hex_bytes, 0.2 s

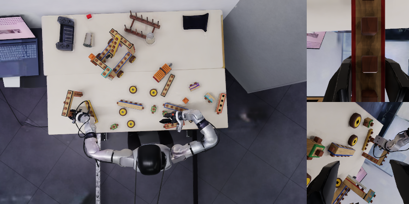R 60 1353 -40, -86 49 -15, -38 -80 -45, 63. L -526 1420 -6, -83 51 24, -25 4 -97, 31. Camera 1505, 0 100 5, 100 0 0

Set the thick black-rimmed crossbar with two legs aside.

8008008008008008003BC7FA7F87FE8087FA804FFF
